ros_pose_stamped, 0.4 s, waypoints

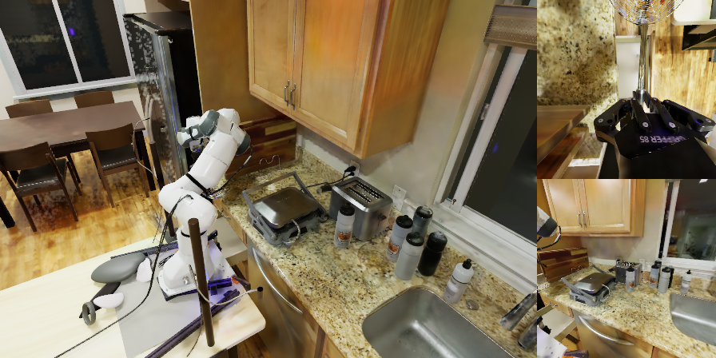R 250 547 118, -2 -21 -98, -100 5 1, 18. Camera -223 -925 1085, 44 72 -54, 85 -52 0
pose: {position: {x: 0.2501, y: 0.5468, z: 0.1178}, orientation: {x: 0.687, y: -0.719, z: 0.068, w: 0.081}}
gripper: {position: 0.0180}

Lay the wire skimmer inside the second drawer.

pose: {position: {x: 0.2129, y: 0.5604, z: -0.0428}, orientation: {x: 0.700, y: -0.709, z: 0.058, w: 0.065}}
gripper: {position: 0.0000}
